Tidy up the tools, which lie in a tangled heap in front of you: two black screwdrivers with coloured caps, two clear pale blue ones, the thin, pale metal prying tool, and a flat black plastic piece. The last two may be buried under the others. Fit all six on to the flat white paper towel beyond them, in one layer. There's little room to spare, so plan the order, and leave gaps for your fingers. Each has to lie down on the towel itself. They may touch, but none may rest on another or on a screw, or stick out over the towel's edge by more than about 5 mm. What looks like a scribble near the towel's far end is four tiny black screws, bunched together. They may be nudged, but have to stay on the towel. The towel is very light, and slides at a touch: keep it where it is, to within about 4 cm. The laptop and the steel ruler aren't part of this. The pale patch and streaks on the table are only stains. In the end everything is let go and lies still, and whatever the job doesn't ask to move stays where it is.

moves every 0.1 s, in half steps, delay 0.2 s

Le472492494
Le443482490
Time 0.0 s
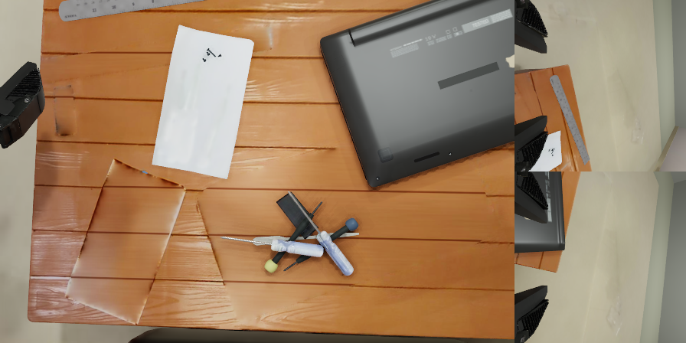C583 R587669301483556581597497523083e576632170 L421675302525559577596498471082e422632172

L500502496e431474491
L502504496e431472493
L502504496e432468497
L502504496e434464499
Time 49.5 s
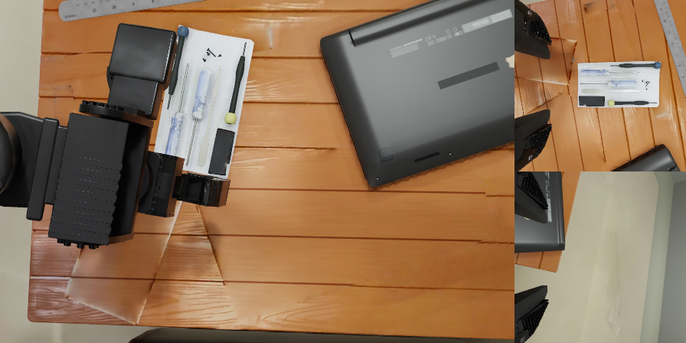C583 R587669301483556581597497523083e576632170 L463688266502600508598500480070e394597225

hold
hold
hold
hold
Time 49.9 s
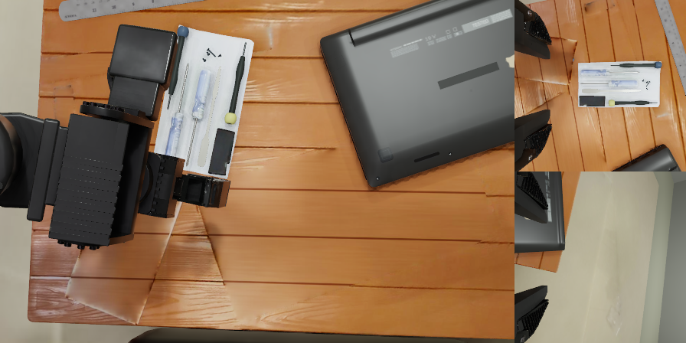C583 R587669301483556581597497523083e576632170 L463689266502600507598500480070e395597225

hold
hold
hold
hold
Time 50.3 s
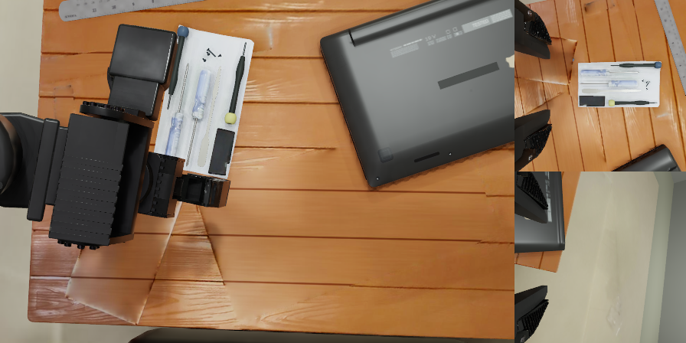C583 R587669301483556581597497523083e576632170 L463689266502600508598500480070e395597225

done
